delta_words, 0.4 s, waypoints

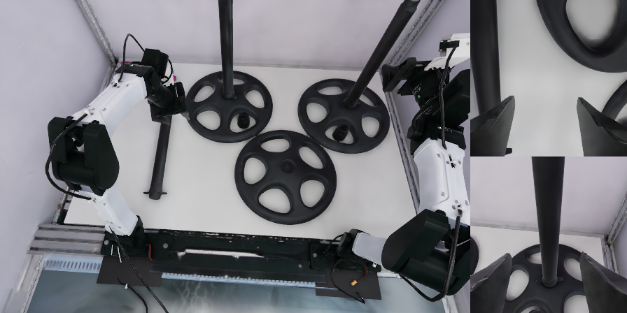R 422 482 507, -8 -2 100, 100 0 8, 72. L -187 704 506, 18 92 34, 97 -23 11, 65. Camera 825, 0 89 46, 100 0 0

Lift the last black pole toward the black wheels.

R right 0 open 1 L left 53 down 29 near 8 tipnear 7 cw 7 tipleft 11 close 1
